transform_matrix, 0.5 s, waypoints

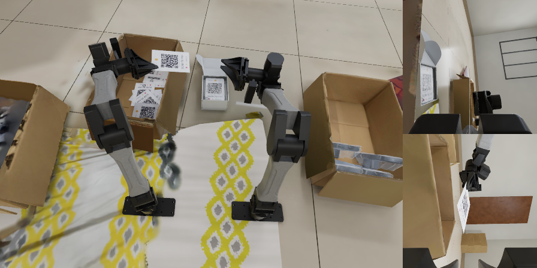R 498 -54 282, 12 99 0, 2 0 100, 29. L 468 211 273, 49 -87 -8, -9 -14 99, 0. Camera -147 22 878, 48 0 -88, 4 -100 2
right matrix: -0.993 0.023 0.119 0.498 0.119 0.001 0.993 -0.054 0.023 1.000 -0.004 0.282; gripper: 0.029
left matrix: 0.869 -0.091 0.486 0.468 0.472 -0.141 -0.870 0.211 0.147 0.986 -0.080 0.273; gripper: 0.000

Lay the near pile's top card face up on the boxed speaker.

right matrix: -0.993 0.023 0.119 0.497 0.119 0.001 0.993 -0.054 0.023 1.000 -0.004 0.282; gripper: 0.030
left matrix: 0.917 0.016 0.399 0.475 0.399 -0.024 -0.917 0.150 -0.005 1.000 -0.028 0.279
